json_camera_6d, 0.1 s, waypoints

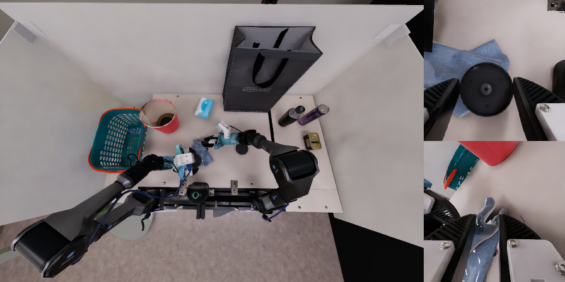R -38 2 663, -90 9 42, 34 -45 83, 29. L -92 105 634, 60 9 80, 16 96 -23, 72. Camera 690, 0 -28 -96
{"right": {"position": [-0.038, 0.002, 0.663], "rotation": [-0.260, -0.890, -0.375, 0.342, -0.449, 0.826], "gripper": 0.029}, "left": {"position": [-0.092, 0.105, 0.634], "rotation": [0.787, -0.264, -0.558, 0.159, 0.960, -0.229], "gripper": 0.072}}

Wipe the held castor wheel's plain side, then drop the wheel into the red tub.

{"right": {"position": [-0.033, 0.006, 0.675], "rotation": [-0.273, -0.891, -0.362, 0.364, -0.444, 0.819], "gripper": 0.028}, "left": {"position": [-0.092, 0.089, 0.639], "rotation": [0.783, -0.274, -0.558, 0.164, 0.957, -0.240], "gripper": 0.055}}
